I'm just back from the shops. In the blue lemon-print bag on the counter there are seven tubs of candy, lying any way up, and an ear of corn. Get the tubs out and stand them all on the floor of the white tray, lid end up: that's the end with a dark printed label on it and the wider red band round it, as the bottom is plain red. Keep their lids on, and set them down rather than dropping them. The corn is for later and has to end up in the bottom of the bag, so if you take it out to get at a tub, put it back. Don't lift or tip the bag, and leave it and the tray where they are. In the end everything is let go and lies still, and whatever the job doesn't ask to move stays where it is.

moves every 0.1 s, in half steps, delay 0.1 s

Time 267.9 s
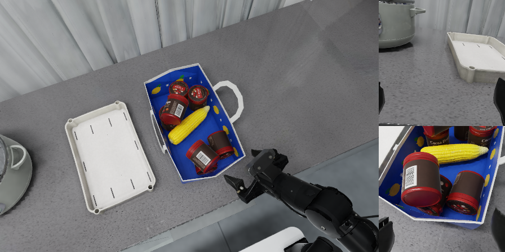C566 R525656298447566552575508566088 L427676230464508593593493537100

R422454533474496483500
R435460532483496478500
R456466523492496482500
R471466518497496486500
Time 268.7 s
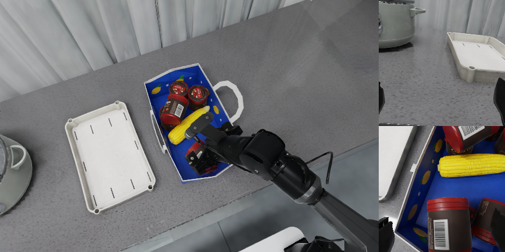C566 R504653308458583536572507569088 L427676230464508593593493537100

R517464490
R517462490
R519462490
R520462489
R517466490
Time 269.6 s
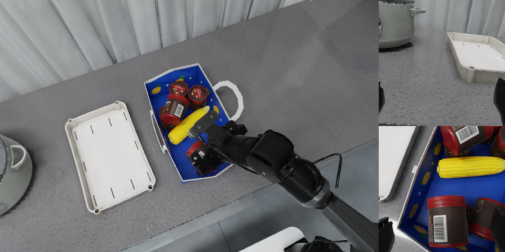C566 R506649307457582538573506569088 L427676230464508593593493537100

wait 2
R497522503496500494500 L503498503498502495500
R496540505493498491500 L505494509494504489500
R493578508489496485500 L511490520487508479500
R493610508483494478500 L518478529484510470500
R492624510483494478500 L529458546480514459500
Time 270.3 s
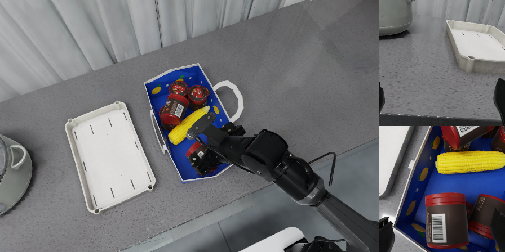C566 R505655307461585535573505569088 L428679232467518593593491535100

R490620509486494481500 L536450560477516452500
R491592507493496491500 L547448575473518446500
R491566507 L553448587471520445500
R494538504 L561444598471522445492
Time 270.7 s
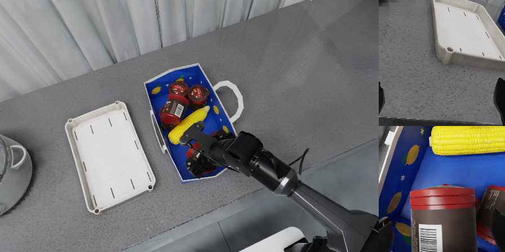C566 R504672308468591528572503570088 L434676241483542589591472530100

R497522501 L569442606472526447492
R501514498498498499492 L578434616475532449500
R501512498498498499492 L585428619478536448500
R501512498498498499485 L594416625483540448492
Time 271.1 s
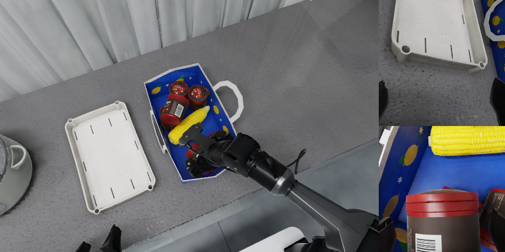C566 R504674309468590528572503570083 L443670258508560580584452527093

R501512498498498499485 L600408625486542449492
R501510498498498499485 L604396622494546450491
R501506498498500499485 L605388618501548449494
R497478503501500503485 L605376612510548450500
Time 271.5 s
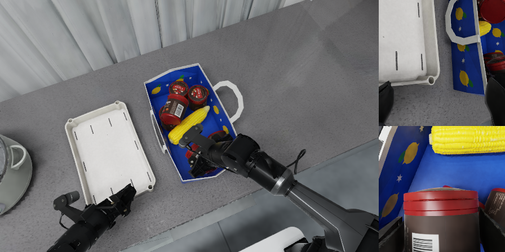C566 R504675309468590528571503571063 L454662282537563568574435520081

R493450508505500509485 L605366603517550448500
R484428507506486517492 L597362585523548453500
R479414504508472527492 L592360566529546456500
R468412504516452535492 L579366539530540463500
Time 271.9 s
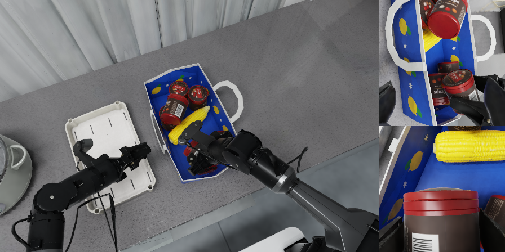C566 R502670310463589527568506573063 L465653306562551560560420506080

R459412505525438540490 L569370515531534467500
R455418505531436545490 L557380493528528475500
R455422505535438547490 L550384477526524478500
R460430503530450543490 L545390464522522483500
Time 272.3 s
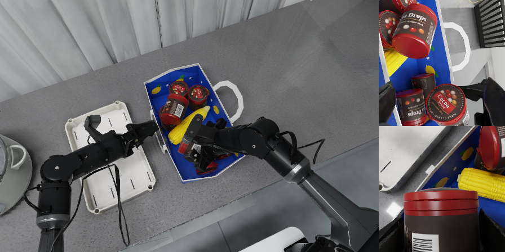C566 R497661311439577519539508592063 L470649317571539558551414496080

R468436500526460537490 L540394456521520485500
R473448498518474531490 L537396450519520486500
R478456495512482524490 L538396449519520486500
R483466493505490519490 L538398449519518486500
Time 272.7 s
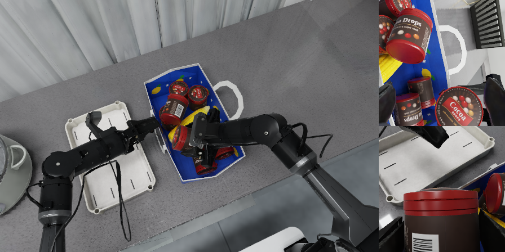C566 R494655313425564514517498599063 L470648318572537558550413494080

R488472493500496515490 L536398448518518488500
R489474491497498512490 L532408453517516490500
R490474492495500511490 L524428462514512493500
R490474492495500511490 L516460476507508494500
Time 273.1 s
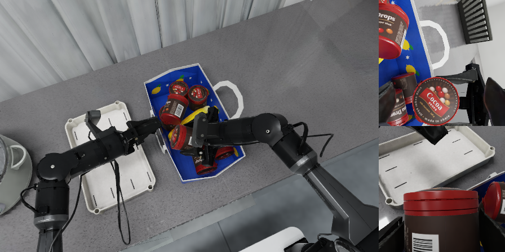C566 R493654313423562514514495599063 L474639314577531556545412486080

R490474492495500511490 L508486490
R490478492496500509490
R494482493498500506490 L499504502
R498486495 L498504504
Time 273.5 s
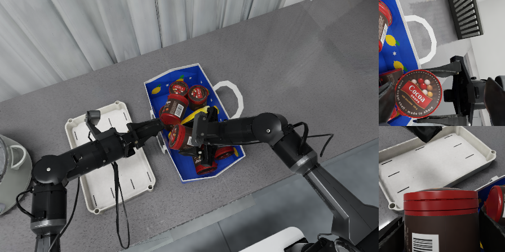C566 R492653313421560513514497599063 L475635312579528554543412483080

R500490496 L498504504
R500492496 L499504502
R500496496 L499504502
R500498496 L499504502
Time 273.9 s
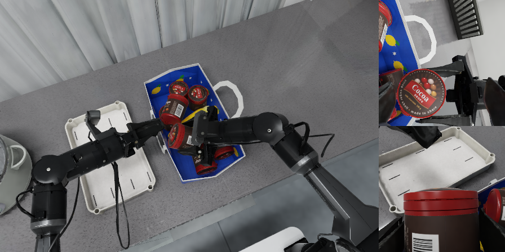C566 R492651313420559513515498599063 L475635312579528554543412483080

L499504502
L499504502
L499504502
hold
L504514500497498503500
L510524496491498505500
L525544491486496507500
L537556485480492511500
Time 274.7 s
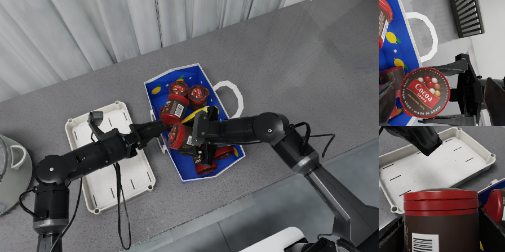C566 R492651312420559513514498599063 L477637311579530553544411485080

L549556492485488511500
L553548502490486509500
L547534517498488506500
L541524527501492503500
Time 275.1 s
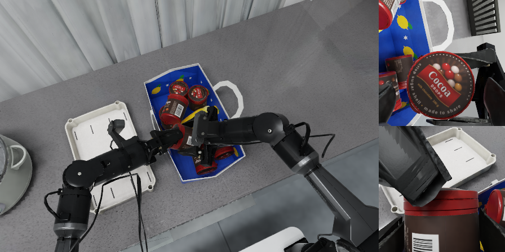C566 R492651312420559513514498599063 L486646310576538553547412495080

L527514524501494503500
L519514523
L507506516
L500500511
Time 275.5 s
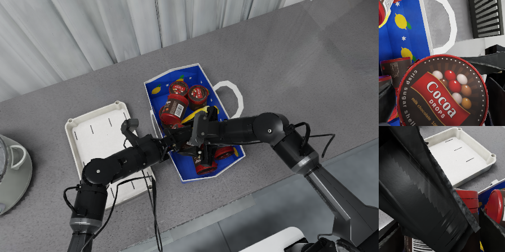C566 R492651312420559513514498599063 L492649313575538554547412496080

L495498507503498503492
L496496505503498503492
L496498505503498503485
L496498505503498503485
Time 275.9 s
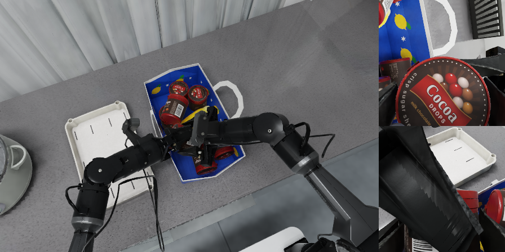C566 R492651312420559513514498599063 L492649313575538554547412497069

L496498505503498503485
L497498503501498503485
L497498503502498501492
L497498503502498501492
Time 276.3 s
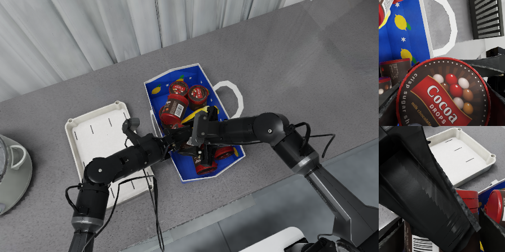C566 R492651312420559513514498599063 L492649313575538554547412496063

R500506500498498499517 L497492503503498499492
R502512501499498497517 L497486503
R504516500498498495510 L499480502505498498490
R504520500498498495500 L503474497505500493490
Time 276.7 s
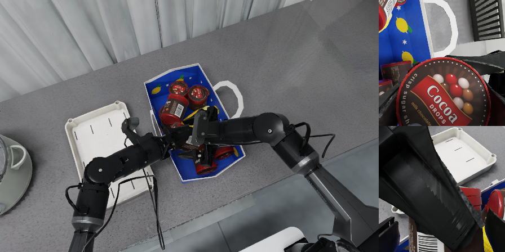C566 R492651312420559513514498599078 L492649314574538555548412496063

R515512500498498495500 L490480498508500501490
R526504500498498495500 L476482496511502509490
R551484501489508491500 L445484503519504523490
R571464507479518487500 L415486508526504537490
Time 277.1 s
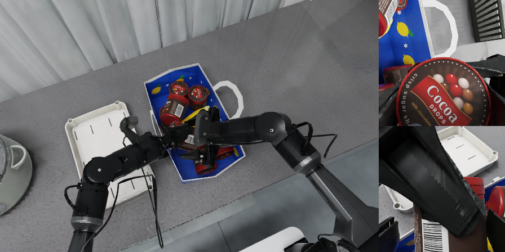C566 R494651311421560512514499599078 L490649315573539557551414493063

R572446521458548496500 L377496515530504553490
R565440535443572503500 L357510517529504566490
R546456551430590513500 L344532518523506572490
R533472563425596519500 L339548519517508576490
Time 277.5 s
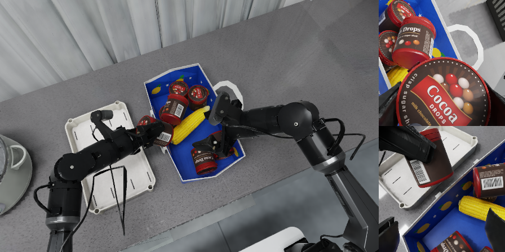C566 R504640314425564518539520590078 L470649319560549563573435480063

R514490571426598524509 L338558516511510574490
R503502577427598524509 L337562513509508573490
R487524585436598519505 L343554509507508568490
R471536592445598512500 L349546510505506562490
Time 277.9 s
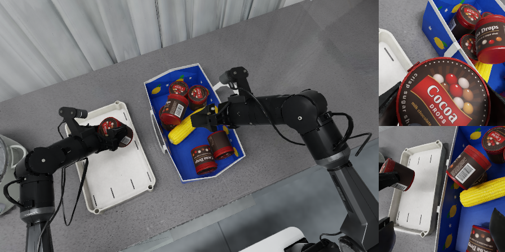C566 R506636323432566530572555542087 L443659322540566564591471472063

R458552597468594500500 L378536502501506550490
R452564601486588488500 L400528496499506540490
R459558589506570479500 L435516491498506527490
R471548577519554475500 L454508490499506519490
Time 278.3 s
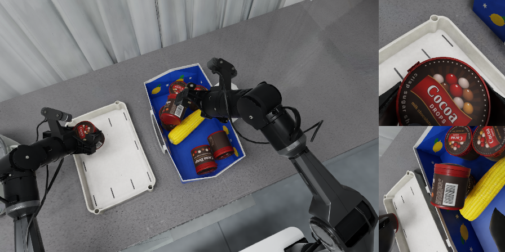C566 R497646334452576543581558489087 L423667323525574562595495468063

R488528556523536475500 L473498491500504511490
R501510546526524478500 L483492493501502507490
R512494535523512486500 L489488495502500505490
R516484530519506490500 L491486496
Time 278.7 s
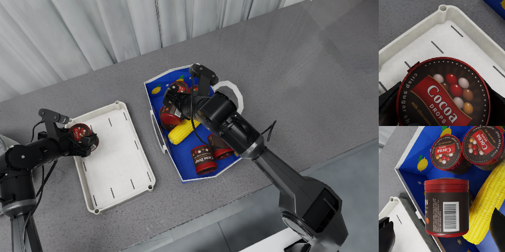C566 R492654339469579553583549475087 L420669323524576560594498465063

R517480526518504492500 L491488496
R517480526518504492500 L491488494
R517480526516502492500 L491488494
R517480526516502492500 L493490495
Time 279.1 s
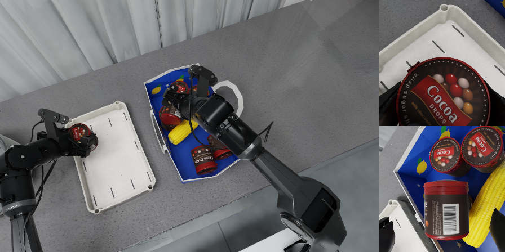C566 R492655339471579554584549475087 L420669322523576560594499465063

R514482523516502493500 L497490497
R512486518511500494500 L501492498
R506490511508500497500 L501496498
R504494506
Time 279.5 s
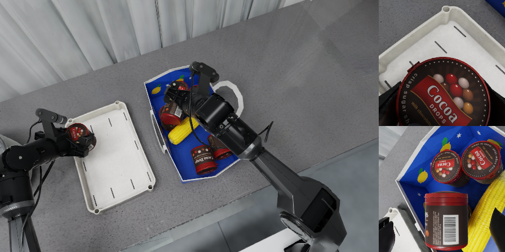C566 R493653342473576559585548477087 L419668322522576561594500465063

R503496503
hold
hold
hold
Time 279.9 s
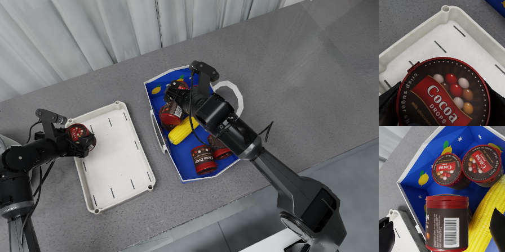C566 R494652343473576560585548477087 L419668322522576561594500465063

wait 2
R495516502496500498500 L500516500498500499490
R490532504494502498500 L500532500
R479556509491502496500 L500556500496500498490
R469574511489504495500 L500572500496502498490
R462584513489504495500 L501572503
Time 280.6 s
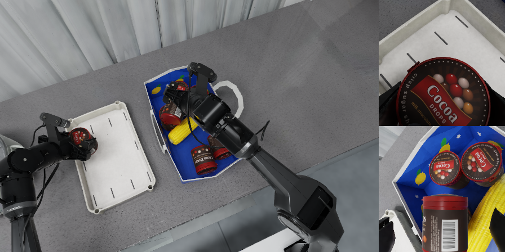C566 R492657344475577558586546476087 L419675321522578559594500465063

R457580510490504498500 L500564504503500499490
R463560506 L499544508505498498490
R471542503 L498526510507496499490
R483520500 L501508507504498500518
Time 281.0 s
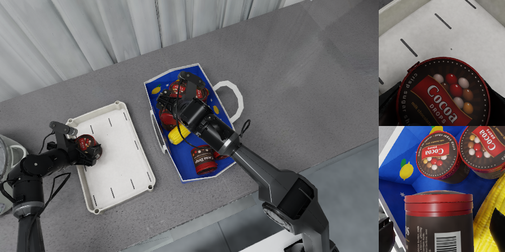C566 R487670346478581555586542473087 L418685321522578559594500465063

R491510496 L503504503503500499518
R495506496 L504504500501500498511
R496506494 L507508499
R496506494 L507510499
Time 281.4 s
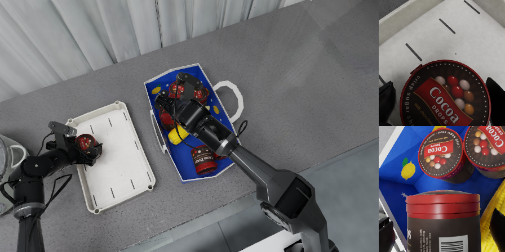C566 R486671346477580555586543473087 L418685322520576562594502466079

R496504494 L507510499
R498504495498500499492 L507510499
R500502496498500499492 L505508498
R501502498498500499485 L504508500
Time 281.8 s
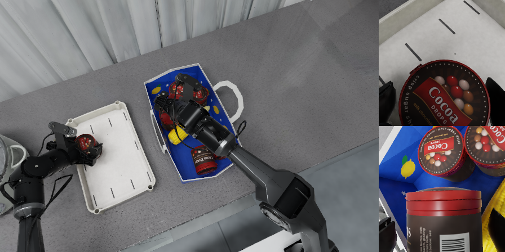C566 R485672346477580555586543473082 L418685322521576562594502466079

R501500498500500500485 L504506500
R501500498500500500485 L503506499
R501500498500500500485 L503506499
R501500498500500500485 L501506498
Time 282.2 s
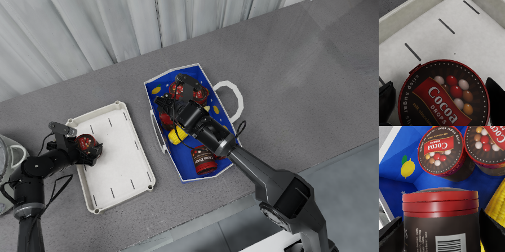C566 R485672346477580555586543473064 L418685322521576562594502466079

R501500498500500500492 L501504498
R501500498500500500492 L501504498
R501500498500500500492 L499496497496502500500
L498488495495502502500
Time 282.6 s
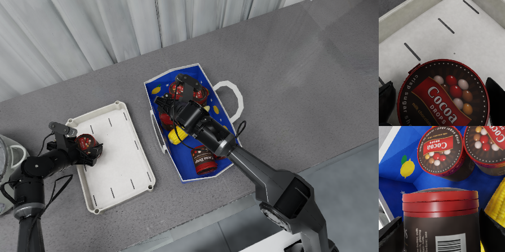C566 R485672346477580555586543472064 L418685322521576561594501466079

L496458498500500506500
L492430503504498510500
R497472503503498503490 L509404506510494508500
R493444506508496507490 L528386505513492505500
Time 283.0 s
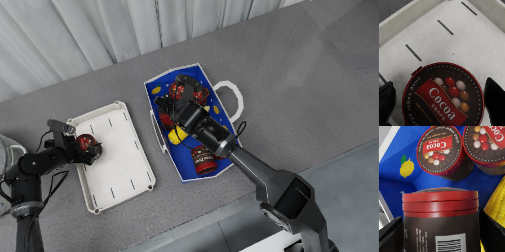C566 R485672345477581555586543472064 L418681322520577560594502466079

R481426503508476512490 L559366504515484489500
R468416500507456516490 L578350504518478477500
R452416500515430515490 L589338504520470461500
R442414500527412513490 L595334504522464451500
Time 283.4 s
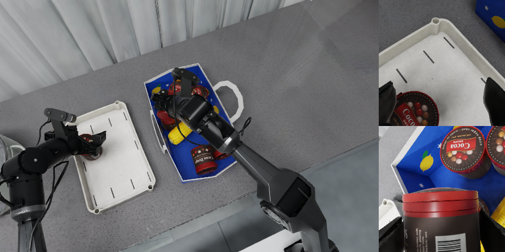C566 R482664345466579551587547486064 L428663323521572566596496473079

R434418499544404514490 L585344515524456441500
R425414498553400519490 L576354527525450433500
R425412498563404526490 L550388537523452438500
R429412495566410529490 L530416543520456446500
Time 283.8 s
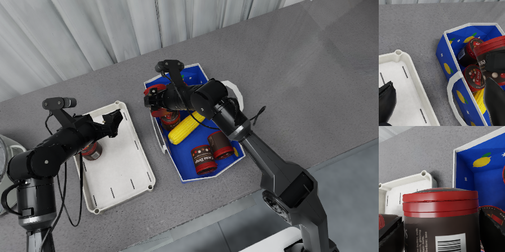C566 R473656344438569538578547542064 L445642325526560576594465495079

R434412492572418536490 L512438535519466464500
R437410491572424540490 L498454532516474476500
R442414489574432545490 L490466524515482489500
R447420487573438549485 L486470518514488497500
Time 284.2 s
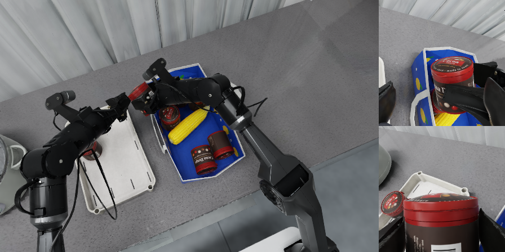C566 R463650344416550522540529587063 L450636329526552581583446508079

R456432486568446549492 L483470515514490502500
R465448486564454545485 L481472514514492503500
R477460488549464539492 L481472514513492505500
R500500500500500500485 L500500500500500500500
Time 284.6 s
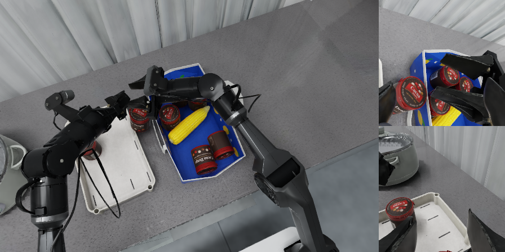C566 R455647342405529509507495600042 L450636330525551582583444510079

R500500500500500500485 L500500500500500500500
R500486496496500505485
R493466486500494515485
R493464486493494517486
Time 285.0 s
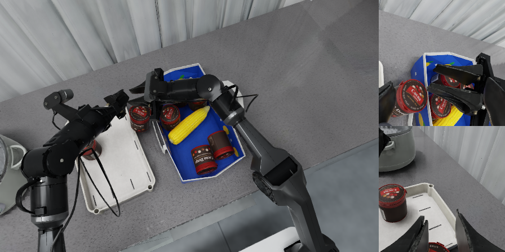C566 R456652344406534510506487599020 L449635330524551583583445510079

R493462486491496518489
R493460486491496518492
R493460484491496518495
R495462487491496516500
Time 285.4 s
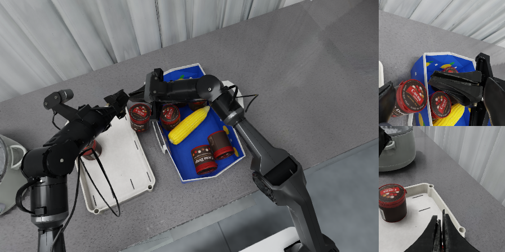C566 R456652344406533510506487599000 L449635330524551583583445510079

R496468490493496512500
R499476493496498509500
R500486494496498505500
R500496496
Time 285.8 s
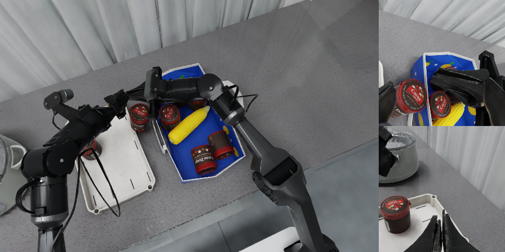C566 R455648343404527508506490599000 L449635330525551583583445510079

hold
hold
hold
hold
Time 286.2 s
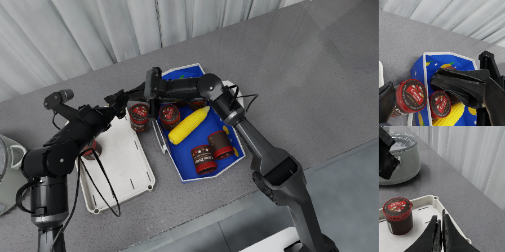C566 R455647342404527507505491599000 L449635330525551582583445510079

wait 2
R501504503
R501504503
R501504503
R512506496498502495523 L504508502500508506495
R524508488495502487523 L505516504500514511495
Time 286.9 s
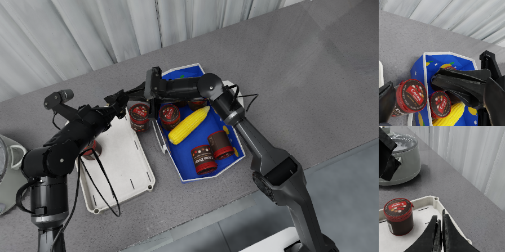C566 R455647342404527507505491599004 L450636330525551582583445509078

R548512477488506478514 L510532508503530525500
R567516467484510470500 L511542511507542535500
R595522452476518462500 L510554513518560546500
R615530441472526456500 L514562514524572553500
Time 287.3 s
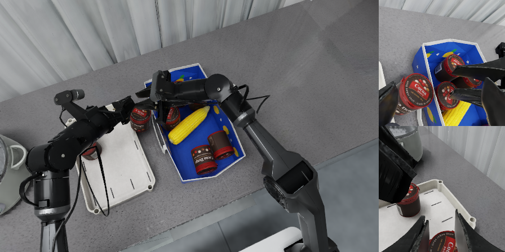C566 R463649338409540509508497600022 L452642331533554577589455494075

R630534434472534458500 L516564513535578553500
R635536434474542463500 L520564510539580548500
R638536437480546470500 L519548506539570537500
R636536443486550477500 L519538501536560528500
